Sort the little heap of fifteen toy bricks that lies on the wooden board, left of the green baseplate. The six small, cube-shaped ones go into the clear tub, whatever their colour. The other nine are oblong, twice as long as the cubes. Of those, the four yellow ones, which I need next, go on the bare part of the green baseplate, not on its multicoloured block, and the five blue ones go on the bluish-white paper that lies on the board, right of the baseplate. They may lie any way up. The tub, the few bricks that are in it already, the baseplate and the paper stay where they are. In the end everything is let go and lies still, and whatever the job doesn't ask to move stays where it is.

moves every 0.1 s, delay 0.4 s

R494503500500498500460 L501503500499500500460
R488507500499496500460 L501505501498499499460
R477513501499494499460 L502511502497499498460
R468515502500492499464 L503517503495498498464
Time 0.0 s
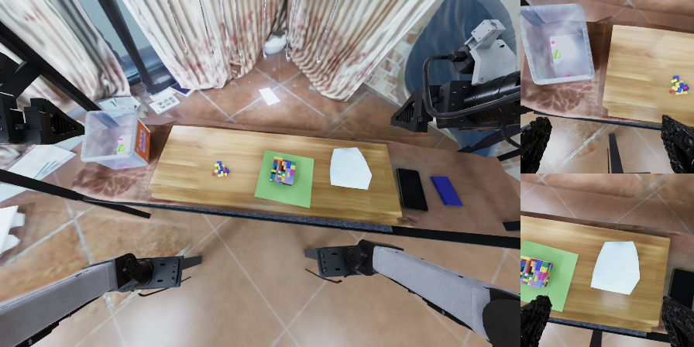C567 R580564309498587548600500505094 L405565299499587549600499504094

R464516502502493499474 L504522504495498497474
R465513501503496499491 L505521506496498497491
R467511502505498499500 L504520507497498498500
R467511504505499499500 L504518508498498498500
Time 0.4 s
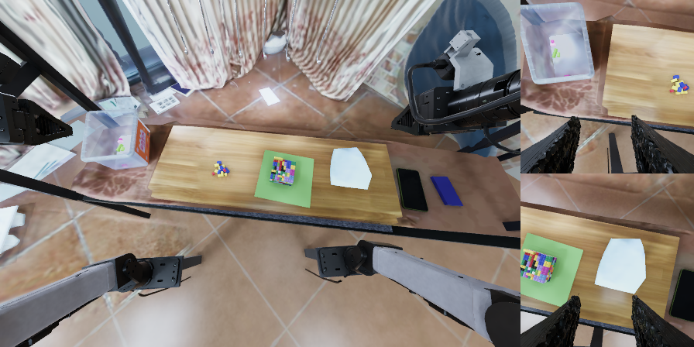C567 R575568309494589544599501511037 L405566299500588548600498504036

R468512505505500500500 L504519508498498498500
R468512505505500500500 L504519508498498498500
R467512506505500500500 L505519508498498498500
R466513507504499500500 L505519508498497499500
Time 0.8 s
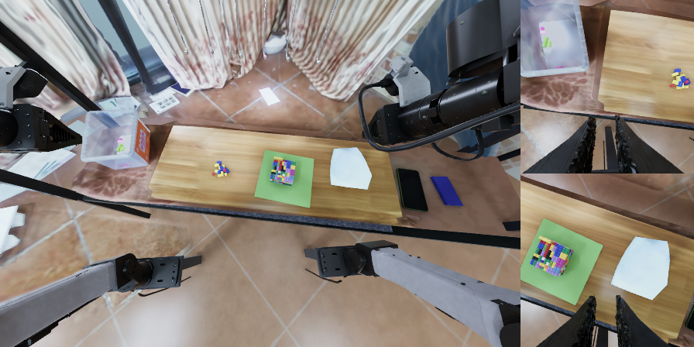C567 R561576308490591540597501523020 L407573299502590543600496505019

R466514508504499500500 L504520508498497499500
R465518509503499500500 L504520508497497498500
R465521509502499499500 L503520508497497498500
R464520509502499500500 L504520508497498498500
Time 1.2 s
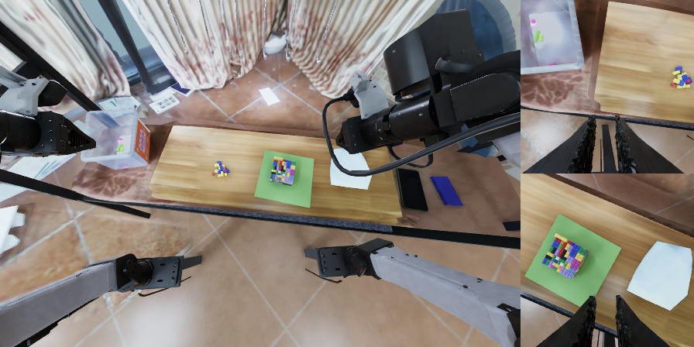C567 R550582308488591540596500529020 L408578300503591540600494505019

R464519509502499500500 L505521507497498498500
R463519509502499500500 L505521506497498498500
R463520509502499500500 L505521506497498498500
R463521508502498500500 L505521506497498498500
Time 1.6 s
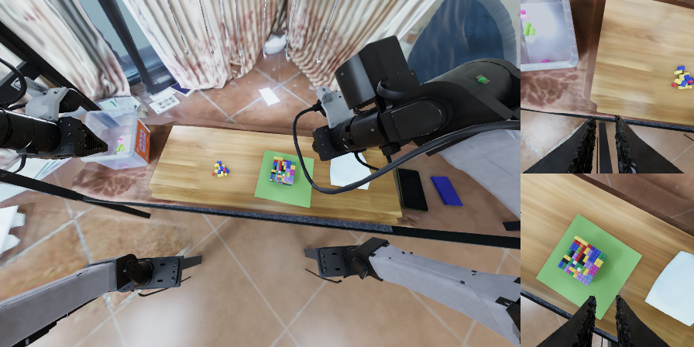C567 R536588308485591539593499537020 L409584301504593537599492507019

R463521508502498500500 L505521507497497498500
R462520507502498500500 L505521506497497498500
R461520508502498500500 L505521506497497498500
R461519508502497500500 L505521506497498498500
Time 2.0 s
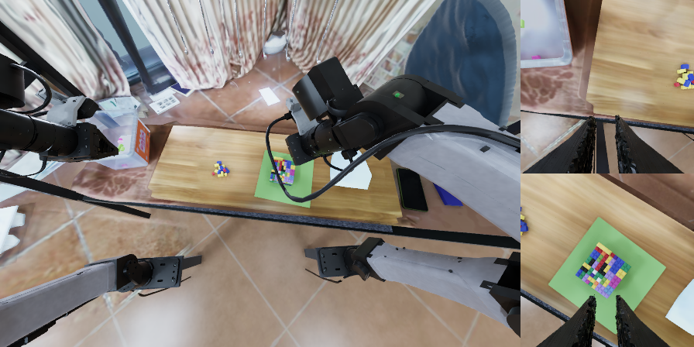C567 R525594308484591537591499542020 L410589302506594534599491508019

R460517509502497501500 L505521506497498499500
R458513510503497502500 L505520505497498499500
R455510511504497502500 L505519504497498498500
R455510511504497503500 L505518504496498498500
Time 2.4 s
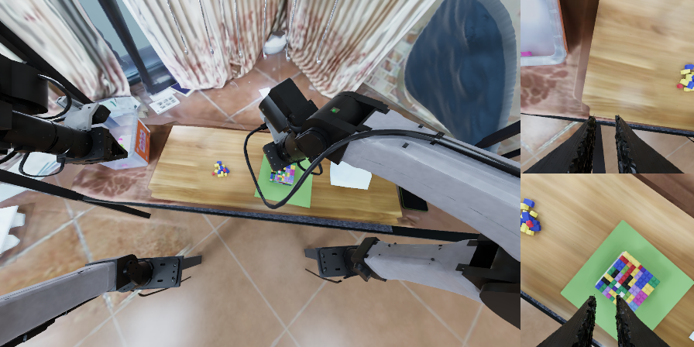C567 R512604308483593533588499548020 L412596304507595531599490510019

R455511510503496502500 L505517504496498498500
R456513510503496502500 L505515503496498498500
R455513509502496502500 L505514501496498498500
R457513507502496502500 L504512500496498498500
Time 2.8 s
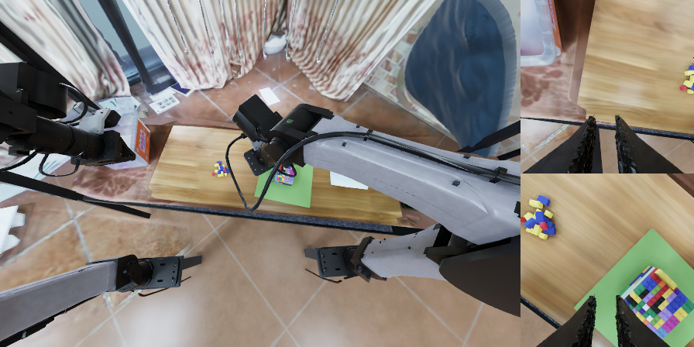C567 R500612308482593531584499554020 L413601305508596528599489511019

R461511506502495502500 L504511500496498498500
R467508505501496502500 L504510499496498498500
R475505505501497501500 L504509499496499498500
R478503504501496501500 L504507498497499498500
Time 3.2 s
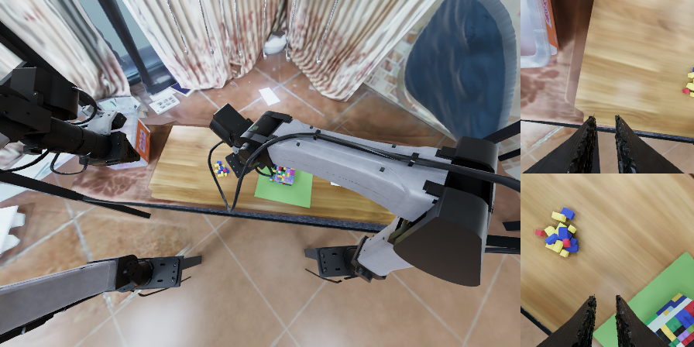C567 R487618310480593529581499559020 L413604306508596526598488513019

R481503502500495501500 L504506498497499498500
R482504501500494501500 L504505498
R483504500500494501500 L504505498
R483504499500494500500 L504504498
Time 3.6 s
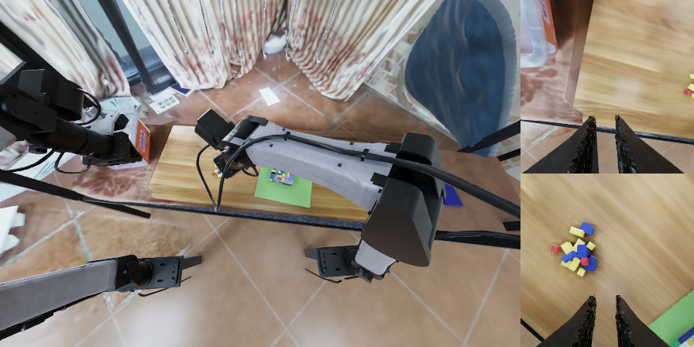C567 R479622311479593529578499562020 L413606306509597524598488514019

R485502500500495501500 L504505498
R485502500500494501500 L504504498
R487503499499494500500 L504503498
R486503500500494500500 L504503498
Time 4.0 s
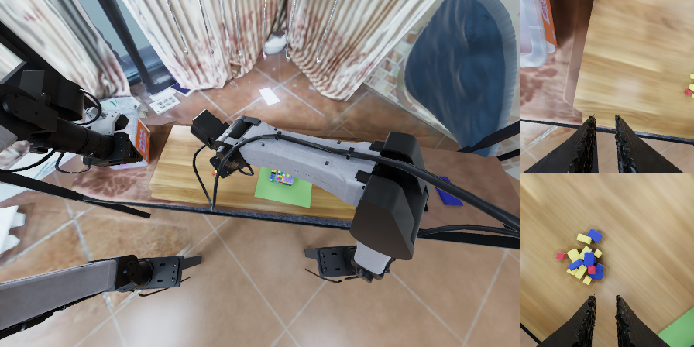C567 R475624311478593528577499564020 L413606306509597524598488514019

R489503499500495500500 L504503498
R492503497499496500500 L504503498
R493501498499496500500 L503502498
R494501498500497500500 L503501498
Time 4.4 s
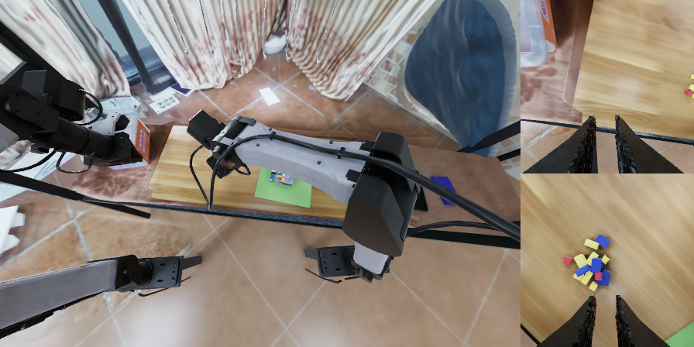C567 R473624312476593527575500566020 L413607306509597523598488515019

R494501499 L502501498
R494502499 L502501498
R494501499 L502501498
R494502499 L502501498
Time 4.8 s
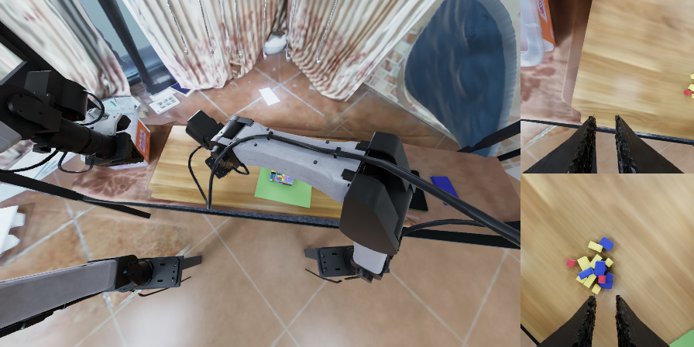C567 R472625311476593526573500568020 L414607306509597523598488515019

R494502499 L502501498
R494501499 L502501498
R494501499 L502501498
R494502499 L502501498
R494502499 L501501498
R494501499 L501501498
R494501499
R494501499
R494502499
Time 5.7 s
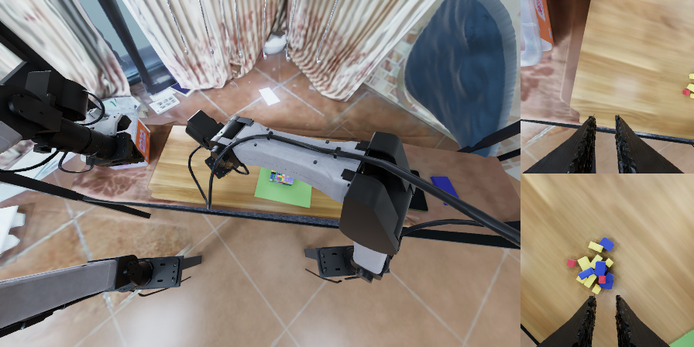C567 R472625311476593526573500568020 L414607306509597523598487515019

R494501499
R495501499
R496500500
R496500500
R496500500
R496500500
R496500500
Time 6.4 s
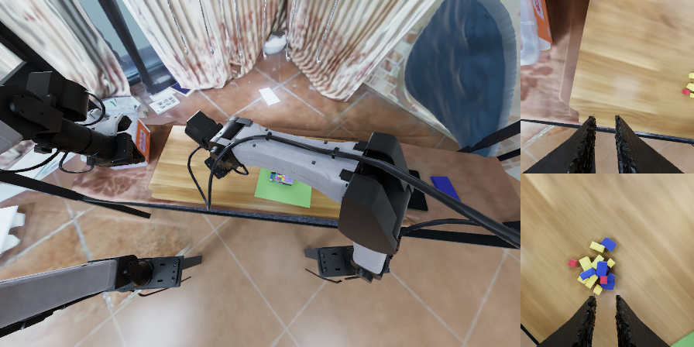C567 R471625311476593526573500568020 L414607306510597522598487515019

R496500499
R498501499
hold
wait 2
R508498499498502499500 L503501500500505501513
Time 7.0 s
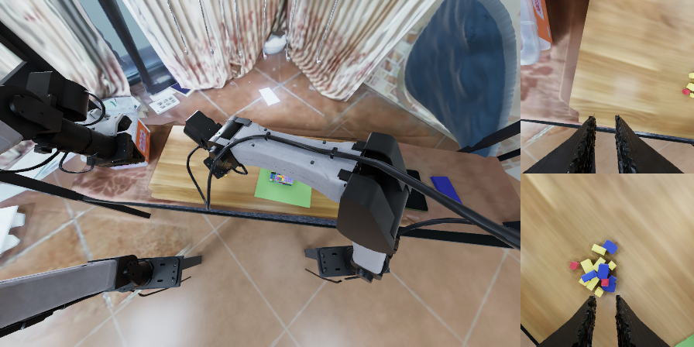C567 R470625311475593526572499569020 L414607306510597522598487515019

R517496498497504498500 L507503500500510502513
R531493497496507497500 L513506501499517503507
R544489494494509496500 L516509501498522504500
R543487494495509497500 L512508501498519504500
R546479496496511498500 L512507501499518504500
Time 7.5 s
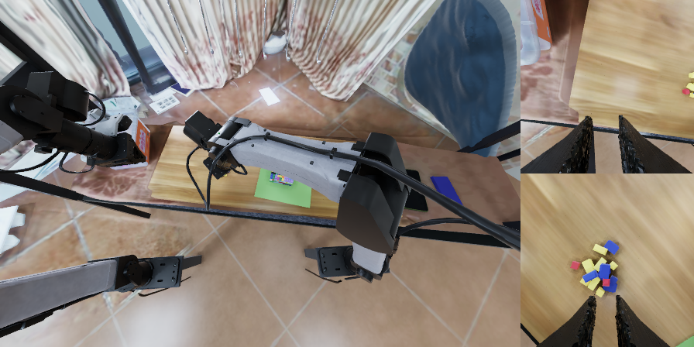C567 R470625311475593526572500569020 L415607306510597522598487514028

R547476494497511499500 L512505502500518505500
R553478492496511498500 L514507502500519505500
R557480491495511498500 L515508503500519506500
R559483491494512498500 L514509503500519506500
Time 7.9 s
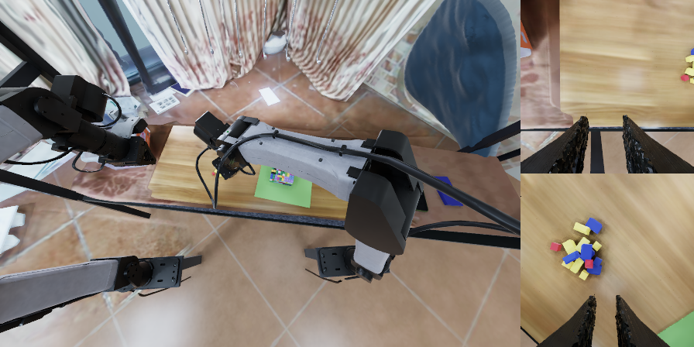C567 R477626310480595523574499567020 L420610306512598518599488500031

R557486490494511498500 L513509504501519507500
R557488488494511497500 L511509504501519507500
R557490487494510497500 L511509505501519507500
R556491486495510497500 L511509506501519507500
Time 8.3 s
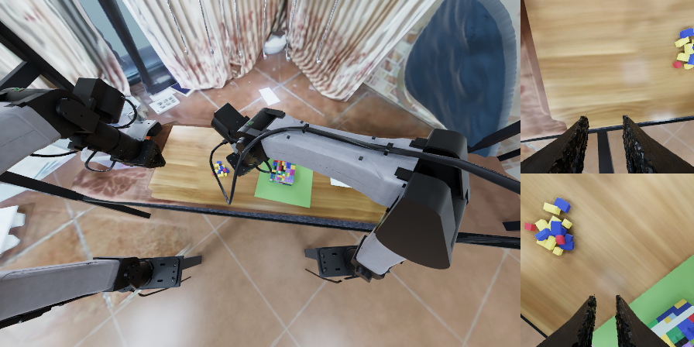C567 R491621311483596523579500561020 L427612306513598514598489481031

R557493486494510497500 L513510508502521507500
R557494486494510496500 L515509510503523507500
R547495486494508497500 L512506511504519507500
R543495485495507496500 L514506513504521507500
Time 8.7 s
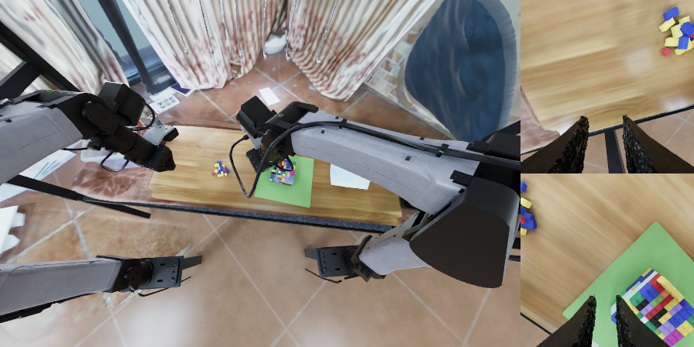C567 R505619311486597521585500553020 L433615304513599508593491465031

R542496484495506496500 L517506515505523507500
R534496484495504497500 L521507516505526507500
R525496485496503498500 L523507517505527506500
R515496486497501498500 L522507518505527506500
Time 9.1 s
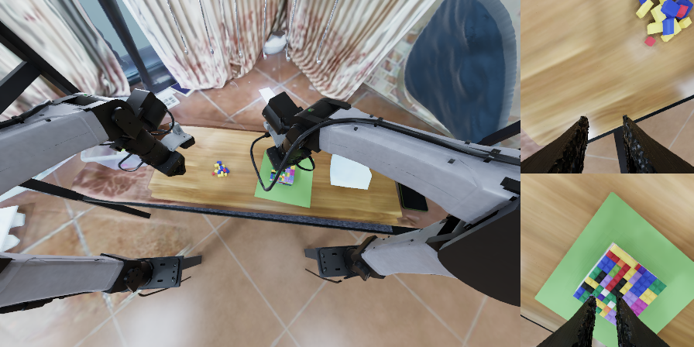C567 R519618311491598519590500544020 L439620303510599502585492448031

R512496485497500498500 L520506518505526506500
R512496486497500498500 L515504517506521505500
R512496486 L512502517506519504500
R512496486 L509501517506517504500
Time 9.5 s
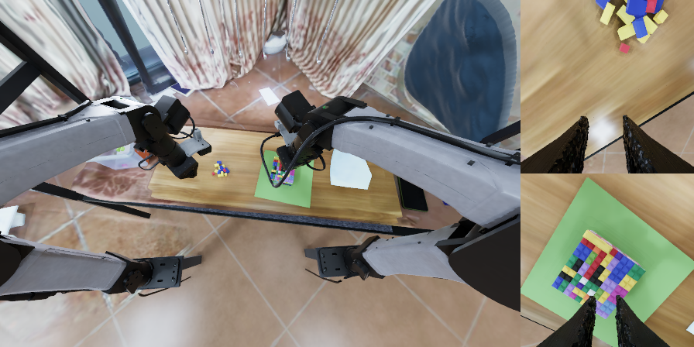C567 R525618311493598517592500540020 L447624303507600499570494429031

R511496487 L509501517505516504500
R511496487 L508501516505515504500
R512496487 L505499515505512503500
R512496487 L504499514505508503500
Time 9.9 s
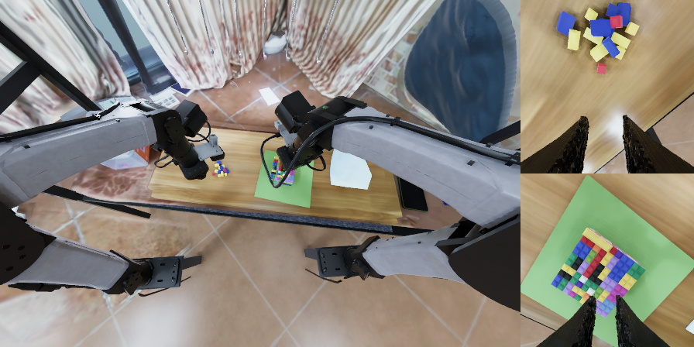C567 R525618310493598517591500541020 L453627304504600497555495417031

R512496487 L504499514505505502500
R511496487 L506500515505504502500
R511496487 L506500515506504502500
R510496489 L505498515506503501500
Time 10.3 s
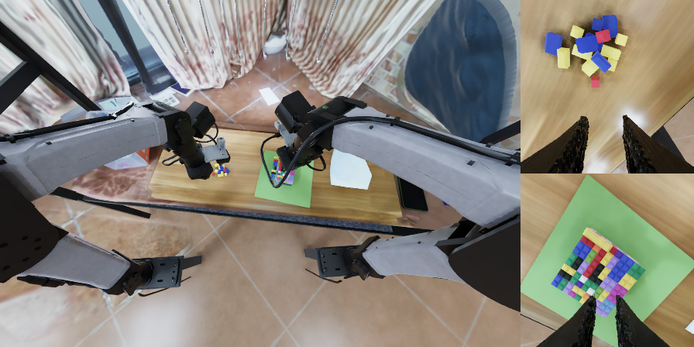C567 R525618310493598517591500541020 L456629304502600496546496411031

R509498490 L503497515506503501500
R509498490 L501497514505502502500
R509498491 L500497514505502502500
R509497491 L500496514505502502500
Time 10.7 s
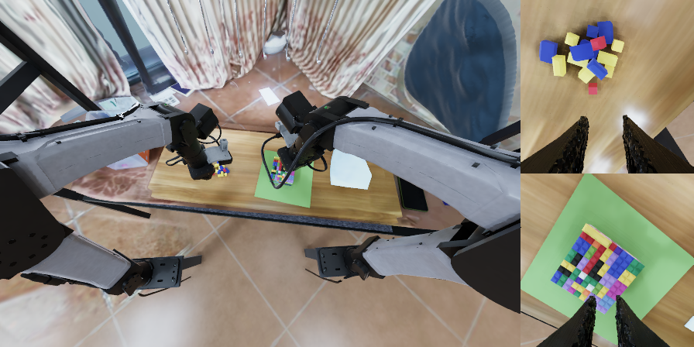C567 R526618309493598516591499541020 L457630304501600496544496410031

R508497491 L500496514505502502500
R508497491 L500496514505502502500
R508497492 L500496513505502502500
R508497492 L500496513505502502500
R508497492 L500496513505502502500
R508497492 L500496513505502502500
R508497492 L500496513505502502500
R507498493 L500497511504502501500
R505500495 L500498508503502501500
R503501497 L500500504
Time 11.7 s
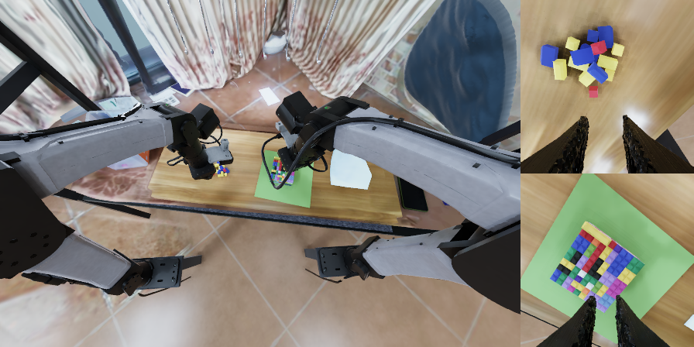C567 R526618309494599516591499541020 L458631305501600497543496410031

R502501498 L500500503
R502501499 L500500502
L500500502
L500500502
